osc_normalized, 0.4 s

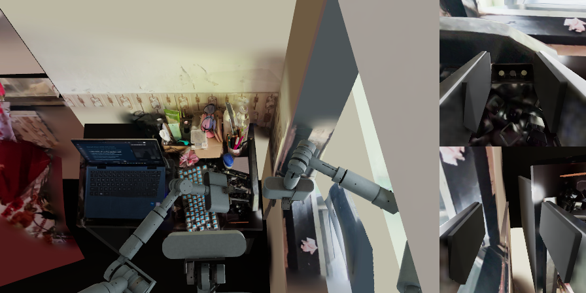R 468 -257 188, 0 0 -100, 9 100 0, 48. L 543 -131 60, 5 -84 -55, -100 -5 0, 35. Camera 52 -25 1397, 48 -1 -88, -3 -100 0

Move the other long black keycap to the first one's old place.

[0.000, 0.000, 0.000, 0.000, 0.000, 0.000, -0.06, 0.000, -0.018, -0.072, 0.000, 0.000, 0.000, 0.34]
